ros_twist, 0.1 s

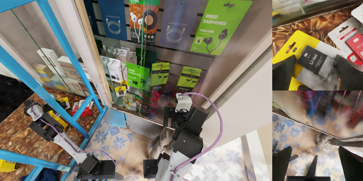R 190 -242 303, 83 2 -56, 1 -100 -1, 87. L 440 555 64, 81 -43 -41, -52 -84 -14, 75. Camera -82 -61 866, 62 1 -78, -1 -100 -3

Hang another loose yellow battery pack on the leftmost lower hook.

right_twist: {linear: {x: 0.000, y: 0.000, z: 0.000}, angular: {x: 0.00, y: 0.00, z: 0.00}}
right_gripper: {position: 0.087}
left_twist: {linear: {x: 0.000, y: 0.000, z: 0.000}, angular: {x: 0.00, y: 0.00, z: 0.00}}
left_gripper: {position: 0.034}
